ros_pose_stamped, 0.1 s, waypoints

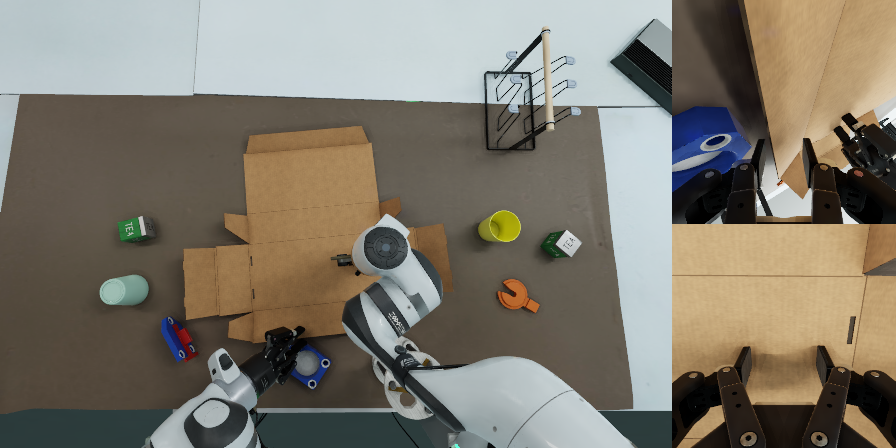R 496 -81 11, 0 0 -100, 12 -99 0, 60. L 309 73 47, 44 -61 -66, 87 10 49, 36. Camera 458 11 882, 15 -2 -99, 1 -100 2
right_pose: {position: {x: 0.4963, y: -0.0809, z: 0.0106}, orientation: {x: -0.998, y: -0.058, z: 0.000, w: 0.001}}
right_gripper: {position: 0.0603}
left_pose: {position: {x: 0.3086, y: 0.0731, z: 0.0469}, orientation: {x: 0.670, y: 0.616, z: -0.049, w: 0.412}}
left_gripper: {position: 0.0365}

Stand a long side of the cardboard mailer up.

right_pose: {position: {x: 0.4930, y: -0.0835, z: -0.0015}, orientation: {x: -0.998, y: -0.058, z: 0.003, w: 0.001}}
left_pose: {position: {x: 0.3159, y: 0.0725, z: 0.0303}, orientation: {x: 0.668, y: 0.616, z: -0.062, w: 0.413}}
left_gripper: {position: 0.0360}
